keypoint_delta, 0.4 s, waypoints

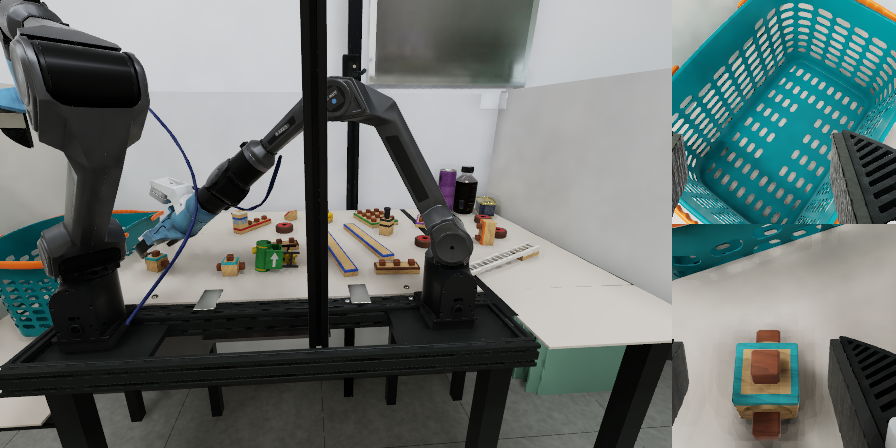R -381 261 654, -77 59 25, 32 1 95, 58. L -538 39 644, -47 68 57, 77 0 64, 59. Camera 318, 0 31 95, 100 0 0

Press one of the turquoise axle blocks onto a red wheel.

R500501501498500498502500506 L500500500503500503496500497
